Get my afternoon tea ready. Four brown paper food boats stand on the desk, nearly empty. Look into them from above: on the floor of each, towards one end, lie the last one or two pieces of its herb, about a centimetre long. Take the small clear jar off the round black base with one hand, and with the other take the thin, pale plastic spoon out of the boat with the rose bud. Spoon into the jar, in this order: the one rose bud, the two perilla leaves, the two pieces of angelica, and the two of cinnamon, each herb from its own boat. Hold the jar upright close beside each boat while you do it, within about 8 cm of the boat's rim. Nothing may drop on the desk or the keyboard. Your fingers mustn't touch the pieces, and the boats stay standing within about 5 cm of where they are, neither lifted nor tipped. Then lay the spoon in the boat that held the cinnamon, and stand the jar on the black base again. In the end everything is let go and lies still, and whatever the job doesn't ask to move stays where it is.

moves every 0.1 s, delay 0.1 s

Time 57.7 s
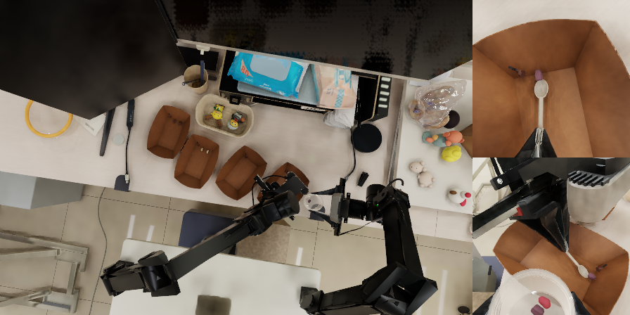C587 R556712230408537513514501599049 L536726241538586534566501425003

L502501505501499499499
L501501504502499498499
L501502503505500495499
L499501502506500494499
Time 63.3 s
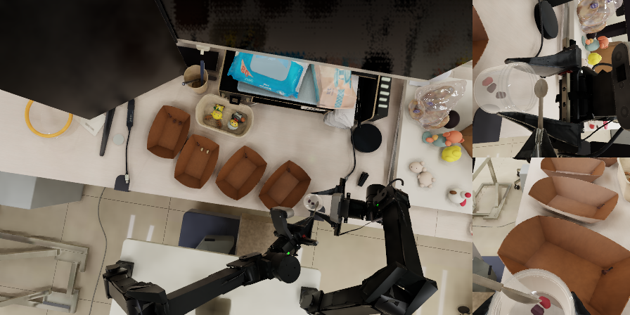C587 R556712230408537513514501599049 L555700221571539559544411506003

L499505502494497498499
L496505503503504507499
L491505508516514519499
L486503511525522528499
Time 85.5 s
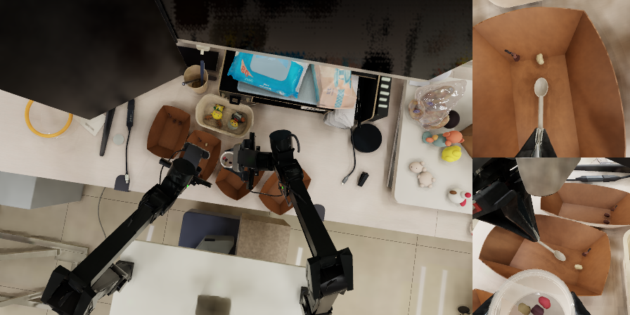C587 R490712262408538505507502600049 L467723262523586546589501454003

L502506506
L502505506
L503504506
L503503507
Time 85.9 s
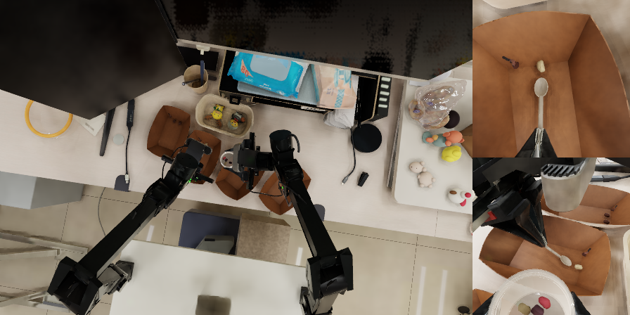C587 R490712262408538505507502600049 L468726264522587544589500455003

L503501507
L503501507
L503501507
L502501506
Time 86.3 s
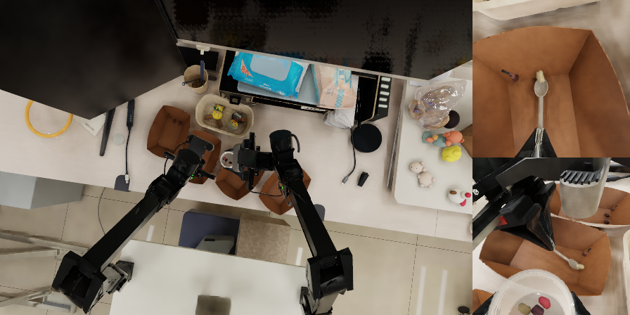C587 R490712262408538505507502600049 L469726267522587544589500455003

L501502503503500499499
L500502500506500497499
L500502500509500496499
L499501501509500496499
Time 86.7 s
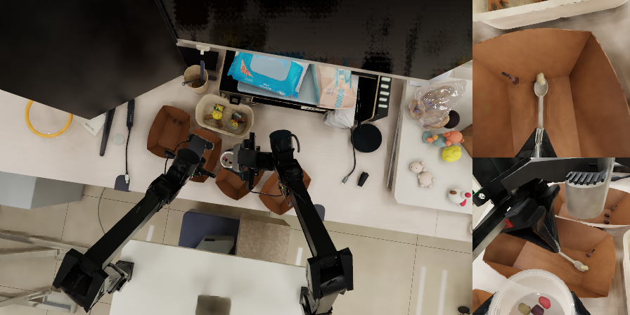C587 R490712262408538505507502600049 L469727269525584548589500455003

L500500502510500496499
L500499503511500496499
L501498504512500495499
L501497505513500495499
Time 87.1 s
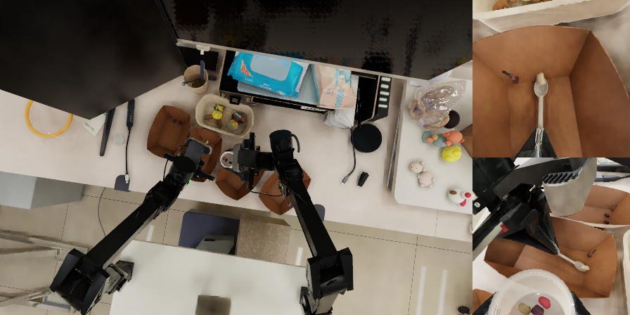C587 R490712262408538505507502600049 L469728269529577557589499455003

L502496505513500494499
L502495506514500494499
L503494508514500494499
L504494508514500494499
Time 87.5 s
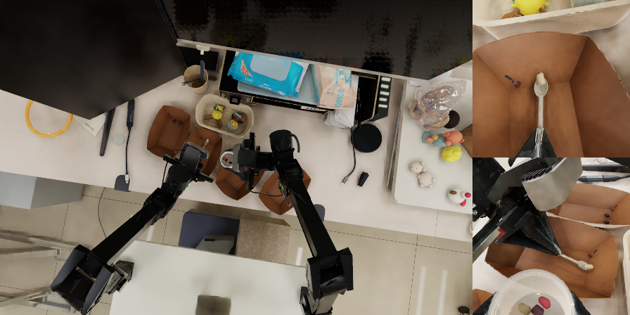C587 R490712262408538505507502600049 L470728270534566566589499455003

L504494508513500494499
L504493508513500494499
L503491509513500494499
L503490508513500494499
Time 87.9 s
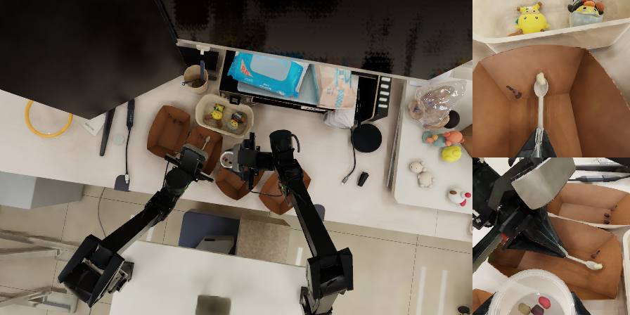C587 R490712262408538505507502600049 L471728272539554575589499454003

L501486505511500495499
L500483501509500497499
L498480498508500498499
L497476497507499498499
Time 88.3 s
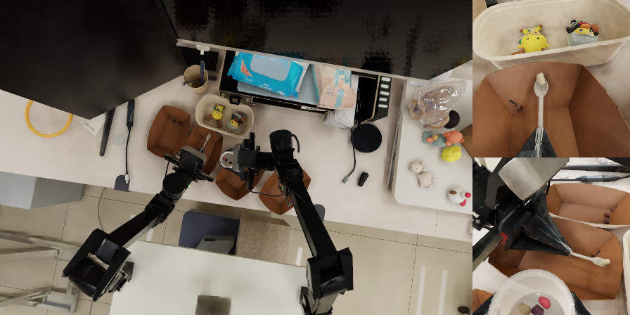C587 R490712262408538505507502600049 L471725273542544579589499454003

L497473494505499498499
L496473491504500499499
L495478490
L495482490
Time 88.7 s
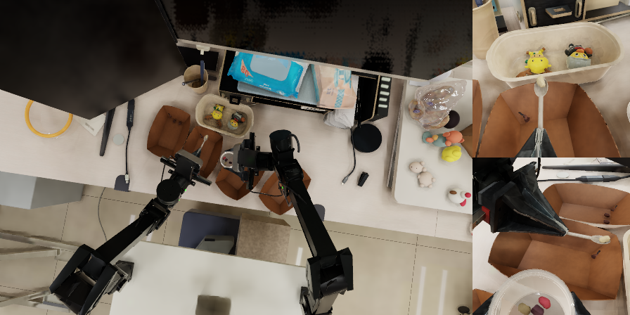C587 R490712262408538505507502600049 L470716271543539582589499454003

L496487493
L497492495
L497497497
L498498498
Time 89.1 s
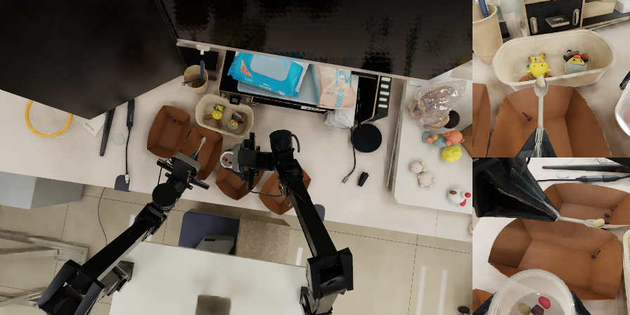C587 R490712262408538505507502600049 L469711269543539581589500454003

L499498499
L499498499
L499498499
L499498499
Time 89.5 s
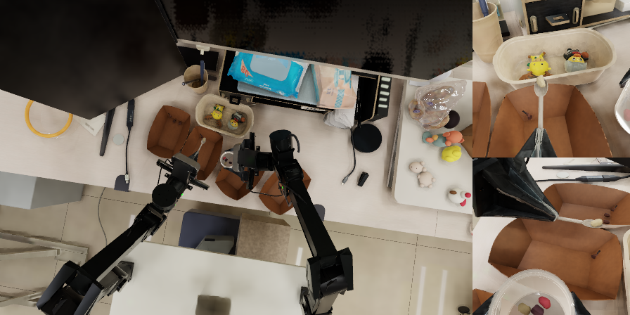C587 R490712262408538505507502600049 L469712268543540581589500454003

L499497500
L500498501
hold
hold
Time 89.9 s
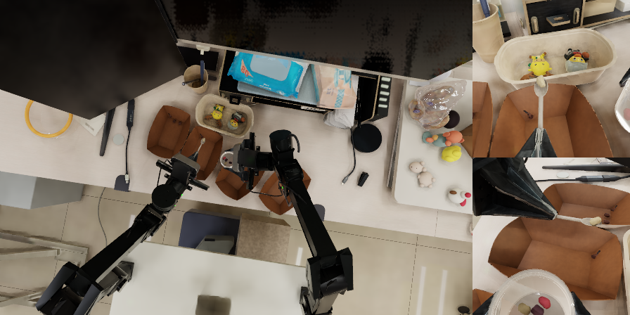C587 R490712262408538505507502600049 L469711268542539582589500454003

hold
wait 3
L504499497
L507497494499501500499
L516494486499504500499
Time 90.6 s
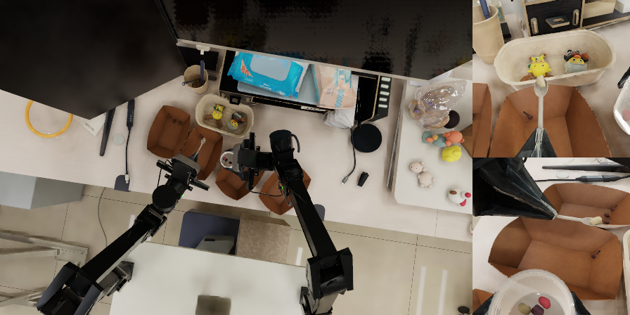C587 R490712262408538505507502600049 L470711268542539582589501454003

L521492481498506500499
L526492477498507500499
L526492477498506501499
L525492478498505501499
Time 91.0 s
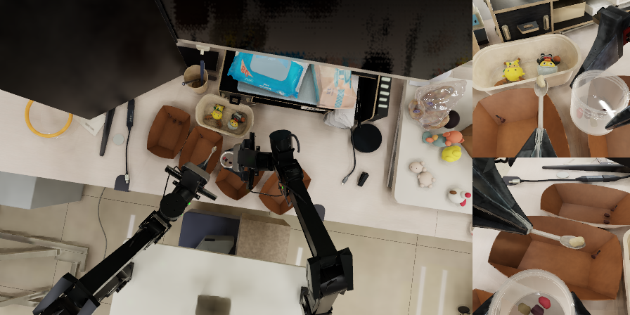C587 R490712262408538505507502600049 L478708261549539578585501447003

L524492479497505501499
L517495484495502498499
L511497489493499496499
L506499494485492486499
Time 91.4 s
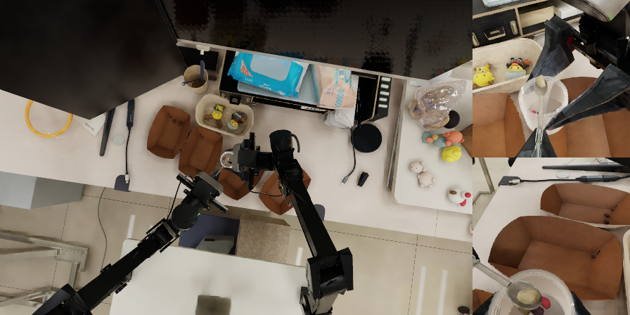C587 R490712262408538505507502600049 L487705254554541574581498442003

L505499496479487478499
L505500496473481466499
L506500496469477459499
L506497498465475455499
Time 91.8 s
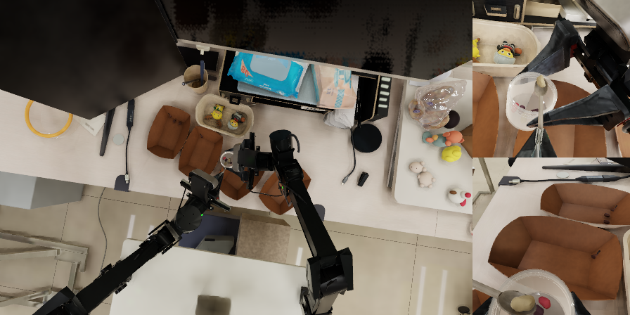C587 R490712262408538505507502600049 L490704252554543572583461461003

L506496499463475454499
L505495500466476457499
L505496499469478461499
L503498499478483472499
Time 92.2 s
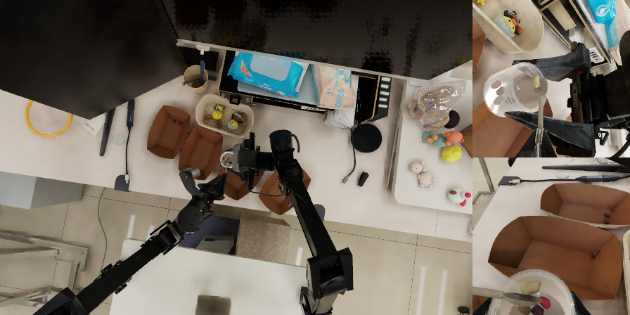C587 R490712262408538505507502600049 L492702252555542572553416509003

L501499501485488482499
L498501502495497496499
L495501502501504506499
L489501504510515521499
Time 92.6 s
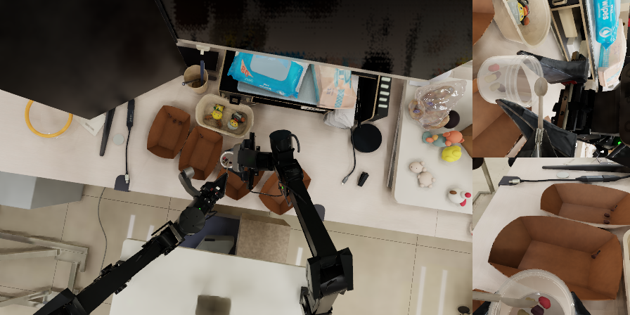C587 R490712262408538505507502600049 L492701252554542573535410526003

L484500506517524532499
R497499503 L482500508522527537499
R495498506 L481502507524526539499
R487496514500502500490 L476504510517519535499
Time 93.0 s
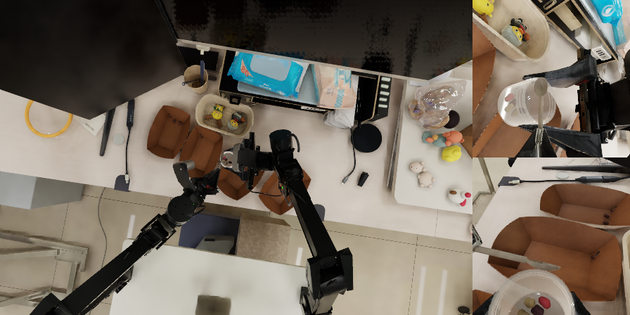C587 R490711263408538506507501600049 L486701256555548568568426497003

R482497519499504499490 L471506513509513532499
R473497529499507499490 L458510519503509535499
R468496537499508499490 L448515522500509539499
R465499541499509499490 L445518523498510539499
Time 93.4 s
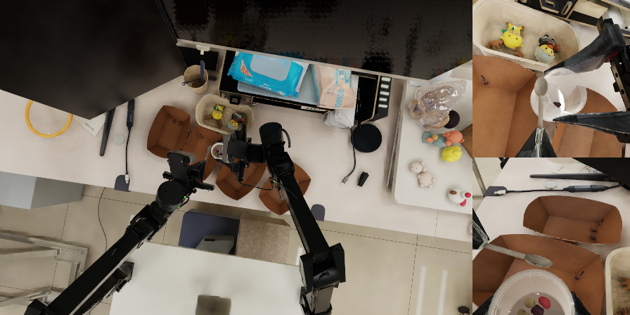C587 R482708271408538510511501599049 L474702262543561566589461477003

R466502541499509499490 L446522522497510538499
R472505535499508499490 L455527518494508528499
R477506529499508499490 L462529515492506519499
R486506520498506499490 L471530512490504511499
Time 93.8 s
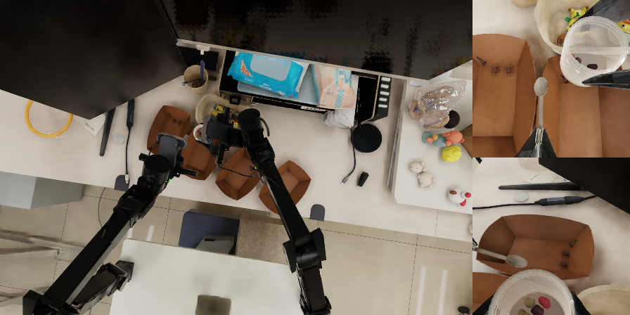C587 R469709284409538517519501598049 L455709271522577560595497469003

R491505514499504499490 L476530510490503506499
R497504508 L486525508492502502499
R499503505 L493520506495502501499
R500503503 L498514506497501500499
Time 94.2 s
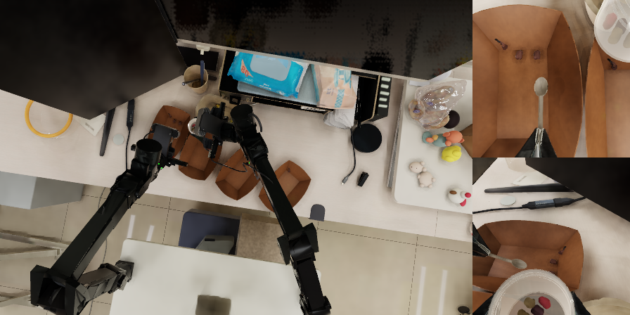C587 R466710288410539520522501598049 L446719276516584552595501468003

R500502503 L501512506
R500502503 L501506504
R500503503 L501502501
R500502502
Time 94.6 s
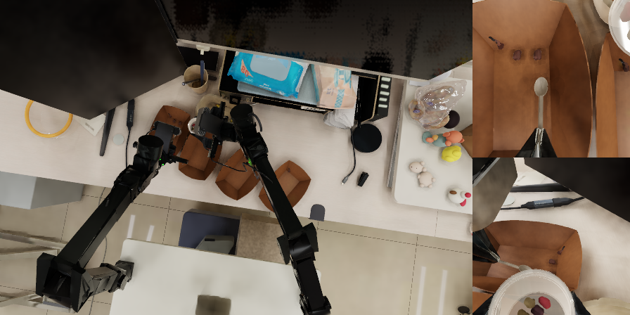C587 R466710289410539520523501597049 L446723278516585550594501467003

hold
hold
hold
hold
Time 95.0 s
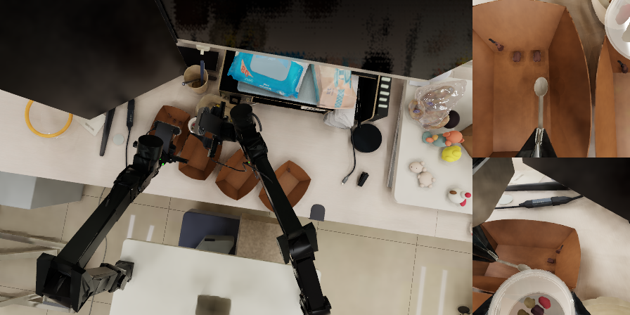C587 R466710289410539521523501597049 L446723278517585551594501467003

hold
hold
hold
hold
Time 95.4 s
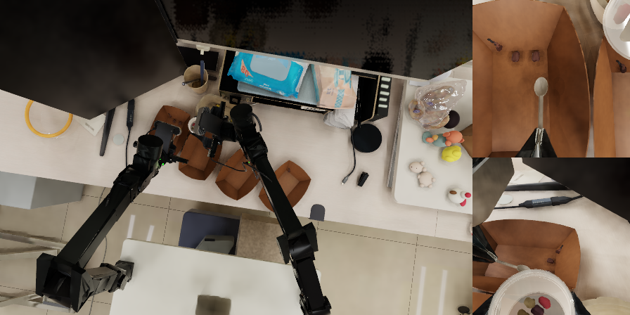C587 R466710289410539521523501597049 L447723278517585550594500467003

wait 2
L500501502
L500502504498500501499
L499503506497500501499
L499504507496501502499
